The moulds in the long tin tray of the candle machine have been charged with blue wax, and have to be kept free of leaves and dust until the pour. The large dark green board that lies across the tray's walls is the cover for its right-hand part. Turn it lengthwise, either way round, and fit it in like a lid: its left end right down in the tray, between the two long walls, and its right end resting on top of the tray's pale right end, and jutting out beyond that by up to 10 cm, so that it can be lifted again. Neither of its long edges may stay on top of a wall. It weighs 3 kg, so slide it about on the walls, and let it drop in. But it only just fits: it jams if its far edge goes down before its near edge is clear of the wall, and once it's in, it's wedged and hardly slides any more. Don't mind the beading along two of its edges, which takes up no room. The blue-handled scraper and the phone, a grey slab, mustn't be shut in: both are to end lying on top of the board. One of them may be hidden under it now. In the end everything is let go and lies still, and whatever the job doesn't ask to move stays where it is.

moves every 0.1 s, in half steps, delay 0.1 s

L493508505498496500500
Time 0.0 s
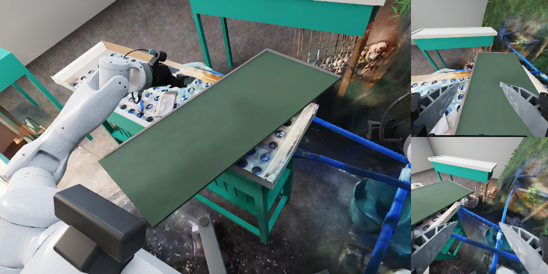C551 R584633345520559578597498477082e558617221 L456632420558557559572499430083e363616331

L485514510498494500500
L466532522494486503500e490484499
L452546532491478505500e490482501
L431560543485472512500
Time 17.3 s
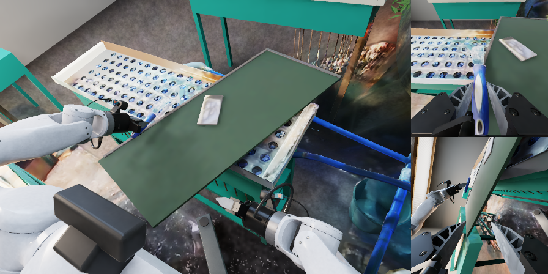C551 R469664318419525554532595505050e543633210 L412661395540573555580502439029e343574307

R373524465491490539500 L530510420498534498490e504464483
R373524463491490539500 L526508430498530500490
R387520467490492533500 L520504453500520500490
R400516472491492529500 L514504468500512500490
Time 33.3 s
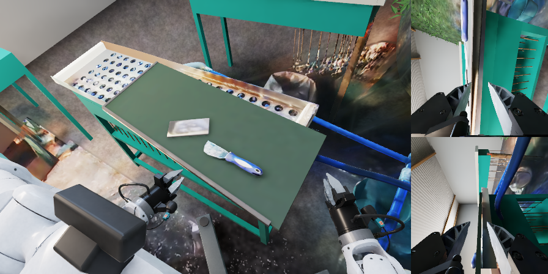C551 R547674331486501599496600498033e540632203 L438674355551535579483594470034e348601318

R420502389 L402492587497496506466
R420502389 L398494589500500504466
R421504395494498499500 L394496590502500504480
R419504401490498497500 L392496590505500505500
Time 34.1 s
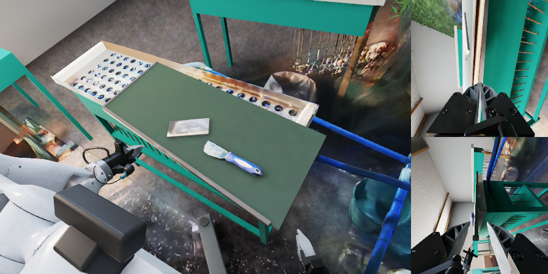C551 R519674296488517598501599483019e545605188 L398673389550537579482593468000e346577316

R424500491477496497481 L396498587e505504509
R421500512484496500500 L398498587e503516512
R430492541 L403502582
R435486562 L407502580
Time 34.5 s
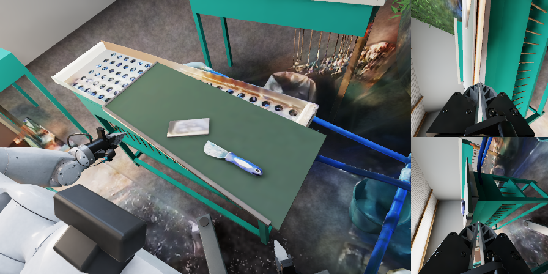C551 R504676297485532594505595469000e544605188 L378673406549537579481593468000e347579317

R436482572506502501500 L426500570
R435482575506502501500 L439500558
R442484566504502503500 L462500539
R449484559504502503500 L477500525
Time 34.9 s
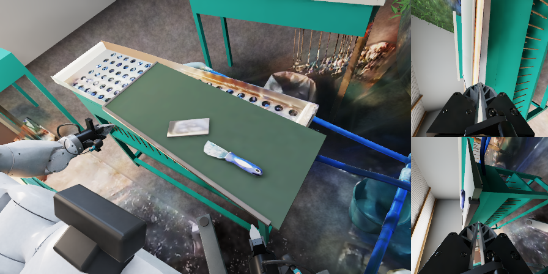C551 R491675309486531594505595469000e533621185 L365672418549537579481593468000e347586318

R465488541 L493502511
R475490527
R488494514
R497496506
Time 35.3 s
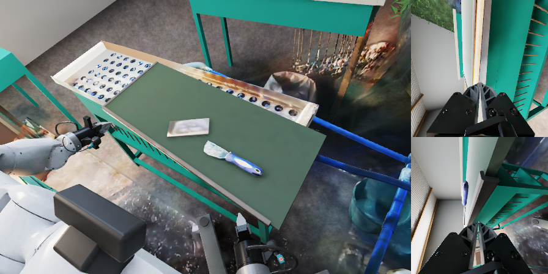C551 R486673315486530594505595471000e527630187 L364672419549537579481593469000e347588319

hold
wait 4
R500498502 L502500500
R503496506 L504498503
R505494507502502500500 L507498505498498500500
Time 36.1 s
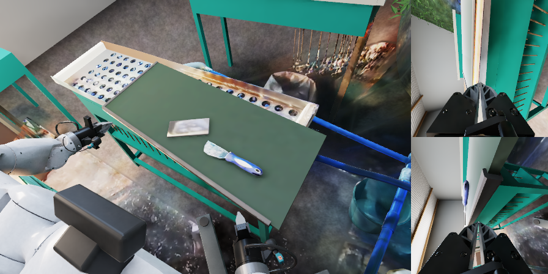C551 R486673315486530594504595470000e527631187 L364673419549537579480593468000e347588319

R512492515 L507496509
R515494520 L509496511
R522498528 L508496513
R524498533 L510498515
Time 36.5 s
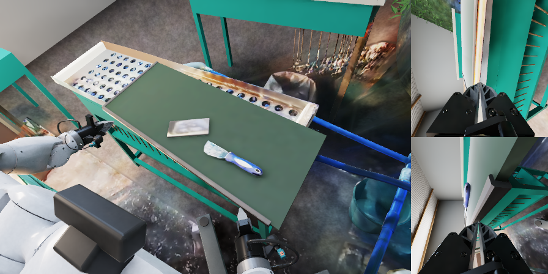C551 R488673318486529595504596471000e527632189 L366673421548538579481592467000e347589319

R528498535 L510498515
R533496538 L510498515
R533496538 L508498515
R533496536 L508498515
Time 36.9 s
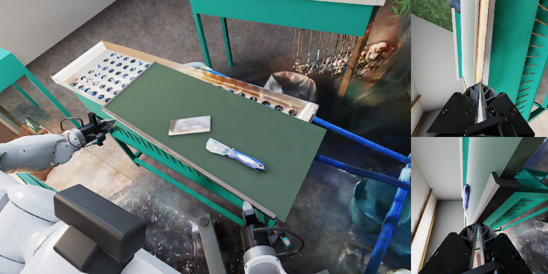C551 R492673325486530594504596471000e528636192 L368673424548538579480592467000e347590319

R533496536 L510498515
R533496536 L510498515
R533496538 L512496517
R533496538 L510496517
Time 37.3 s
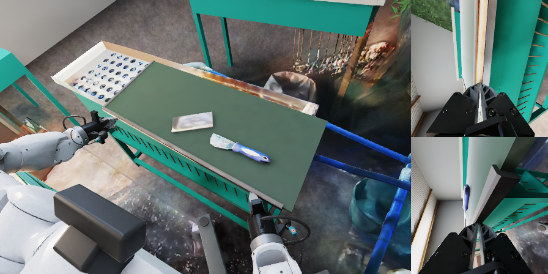C551 R497674331486530594504596471000e528639197 L369673426548539579480592467000e347592320

R530496535 L510496515
R526496529 L510496513
R521496522 L507496511
R516496516 L505496509
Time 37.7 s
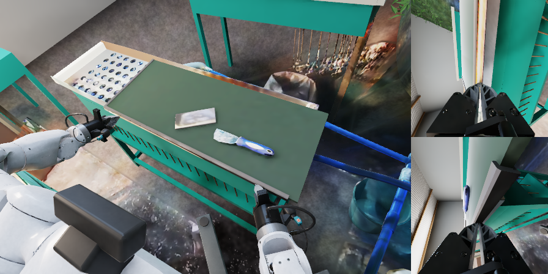C551 R501674336486529595504596471000e528641200 L371673428548539579480592467000e348594320

R511496509 L503496506
R509496505 L502494504
R506496503 L502496502
R506496503 L502496502
